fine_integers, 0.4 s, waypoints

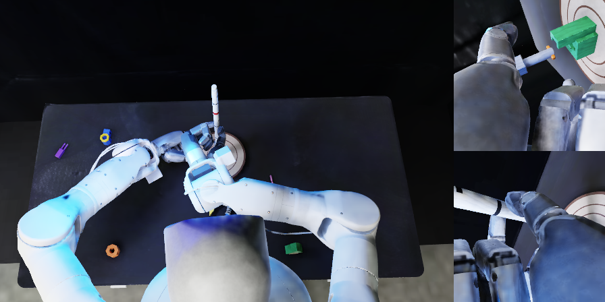R 519 23 245, 83 -50 -25, -53 -85 -4, 11, tips -42 -84 197, -42 -103 197, -26 -75 100, -5 -78 94, 13 -85 83. L 502 72 86, -25 -86 -45, 89 -2 -46, 78, tips -54 54 199, -55 144 199, -25 76 99, -4 79 94, 15 84 84. Camera 67 -8 1231, 36 0 -93, -1 -100 -1
51871,2258,24521,21693,-6602,17036,1118,-4234,-8439,19714,-4155,-10309,19721,-2567,-7545,10003,-466,-7802,9377,1343,-8480,8339,50188,7172,8602,14683,18902,-13672,7778,-5398,5379,19881,-5519,14440,19935,-2454,7649,9946,-435,7858,9414,1483,8423,8405

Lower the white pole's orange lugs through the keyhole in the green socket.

51786,2277,23705,21726,-6592,16995,0,-4251,-8405,19733,-4156,-10312,19722,-2565,-7541,10007,-466,-7803,9377,1340,-8485,8335,50179,7165,8603,14683,18902,-13677,7971,-5396,5386,19881,-5481,14354,19945,-2456,7652,9942,-435,7858,9414,1483,8423,8404
